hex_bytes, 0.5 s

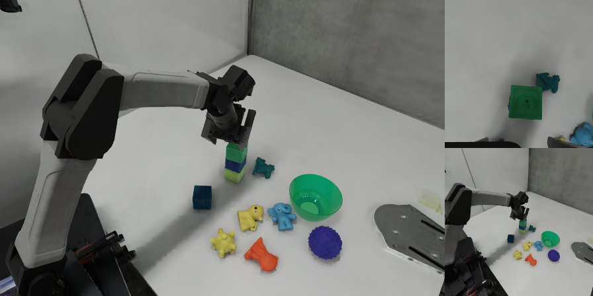R 18 518 562, 18 82 54, 94 0 -33, 74. Camera 718, 0 69 73, 100 0 0

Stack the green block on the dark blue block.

85C8518B67E27E8828002
